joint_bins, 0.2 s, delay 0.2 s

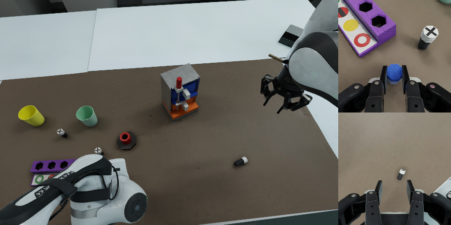R joints 10 -19 -6 -119 -1 97 56, 440 -373 294, -6 -1 -100, -76 -64 5, 44. L joints -10 -15 -41 -157 50 131 -134, 350 253 48, 46 53 -71, 75 -66 1, 24. Camera 145 -5 810, 51 -5 -86, -10 -99 0

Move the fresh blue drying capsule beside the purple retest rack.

128 128 128 128 128 128 128 127 128 128 128 128 129 128 128 0
